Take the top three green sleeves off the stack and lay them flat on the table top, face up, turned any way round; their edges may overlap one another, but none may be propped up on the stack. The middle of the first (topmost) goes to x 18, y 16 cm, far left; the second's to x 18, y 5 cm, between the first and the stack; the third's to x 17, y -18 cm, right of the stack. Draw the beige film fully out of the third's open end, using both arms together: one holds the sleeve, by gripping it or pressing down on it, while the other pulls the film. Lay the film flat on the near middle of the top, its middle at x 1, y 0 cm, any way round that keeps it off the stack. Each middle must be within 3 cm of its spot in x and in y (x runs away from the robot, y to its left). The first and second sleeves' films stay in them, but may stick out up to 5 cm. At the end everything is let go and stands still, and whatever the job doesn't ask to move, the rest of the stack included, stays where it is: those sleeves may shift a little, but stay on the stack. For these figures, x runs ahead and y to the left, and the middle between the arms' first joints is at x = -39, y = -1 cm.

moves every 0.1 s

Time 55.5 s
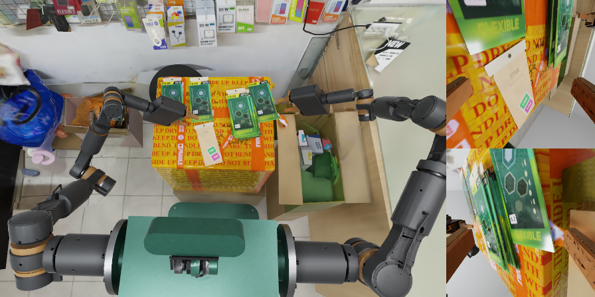C571 R557743371423561515560579488065e617639311 L474742354579561496560420496072e383746307

R503486500500500500510 L496487500
R503487500 L496487501
R502493500 L498493501
L499498501
hold
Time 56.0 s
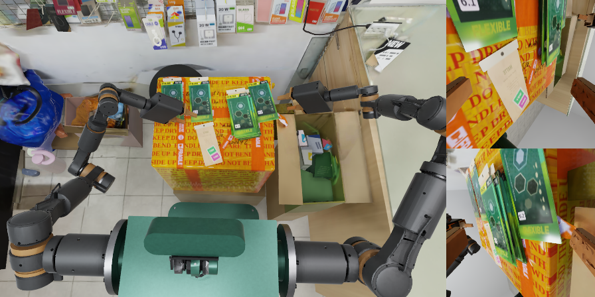C571 R558739371423561515560579489071e617636310 L473738354579561496560420496072e382744309

hold
hold
hold
hold
hold
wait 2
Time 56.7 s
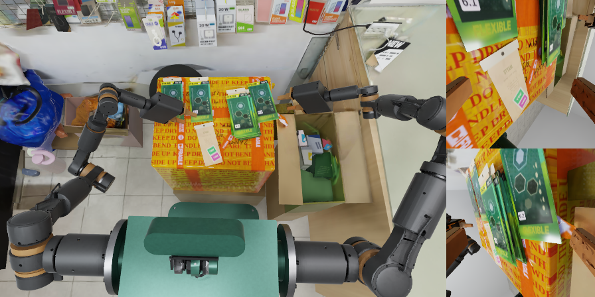C571 R558739371423561515560579488071e617636310 L473738354579561496561421496072e382744309

hold
hold
hold
hold
hold
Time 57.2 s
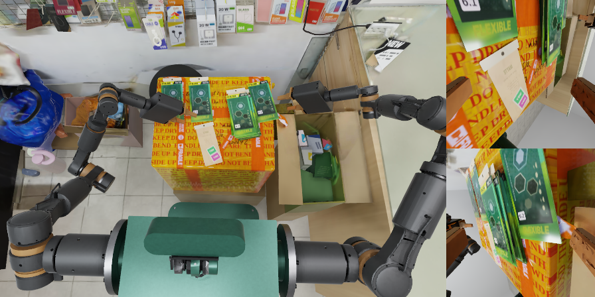C571 R558739371423561515560579488071e617636310 L473738354579561496561421496072e382744309

done
